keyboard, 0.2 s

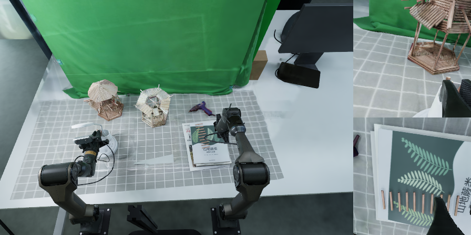R 229 886 473, -1 99 14, 21 14 -97, 30. L -388 922 485, -7 24 97, 98 -16 11, 12. Camera 1025, 2 84 54, 100 -2 0

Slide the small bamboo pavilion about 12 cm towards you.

R> x1 L> d10 r13 s22 k1 e1 l1 x1
